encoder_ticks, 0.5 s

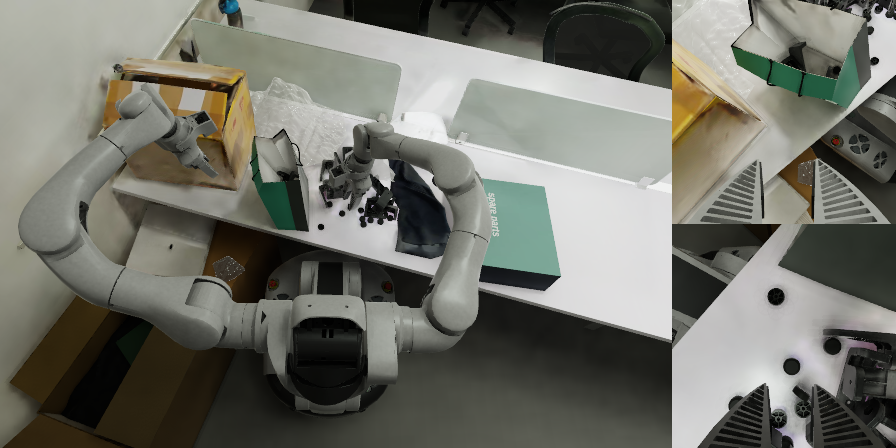R joints 18 -21 -126 -75 38 -15 60, 546 -55 72, -6 12 -99, 91 42 0, 40. L joints -70 68 144 -109 -49 61 -59, 502 357 318, 24 -13 -96, -80 -59 -12, 47. Camera -199 -8 1294, 47 0 -88, 2 -100 2
2252,1813,616,1195,2483,1877,2729,40,1253,2827,3686,813,1495,2747,1378,47

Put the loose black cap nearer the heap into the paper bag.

2253,1825,589,1212,2497,1904,2717,42,1253,2827,3686,813,1495,2747,1378,48
